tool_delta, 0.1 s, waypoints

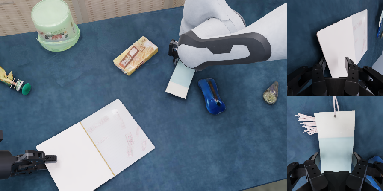R 148 824 545, 0 100 1, 93 1 -38, 66. L -278 824 207, 73 65 22, 62 -76 19, 42. Camera 859, 0 89 46, 100 0 0

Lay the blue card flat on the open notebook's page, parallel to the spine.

R481494461500499493460 L500500500500500500501
